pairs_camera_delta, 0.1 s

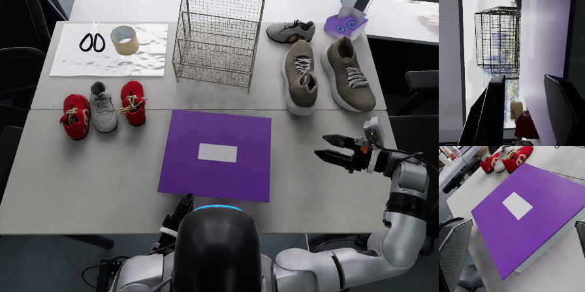R 242 -2 686, -87 -28 41, 49 -40 77, 77. L -75 137 766, 40 -81 44, -1 47 88, 26. Camera 851, 1 -41 -91

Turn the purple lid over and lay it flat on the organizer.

R: position x=+0 y=+0 z=+0 rotation rx=-0.1 ry=+0.0 rz=+0.0 grip=+1 | L: position x=-17 y=-14 z=-34 rotation rx=+0.0 ry=-0.5 rz=+0.4 grip=+34
